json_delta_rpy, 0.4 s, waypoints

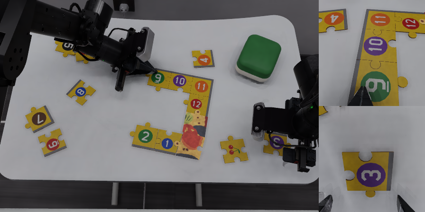R 220 -285 34, -2 0 -100, 98 -20 -1, 66. L 409 16 11, -11 -84 -53, -99 14 -1, 0. Camera -12 10 711, 42 -2 -91, 0 -100 2

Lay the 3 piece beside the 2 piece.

{"right": {"position": {"x": 3.0, "y": -0.4, "z": -15.2}, "rotation": {"roll": 0.0, "pitch": -0.8, "yaw": 0.6}, "grip": 0.76}, "left": {"position": {"x": -0.3, "y": 4.8, "z": -11.3}, "rotation": {"roll": 2.5, "pitch": -0.1, "yaw": 1.0}}}
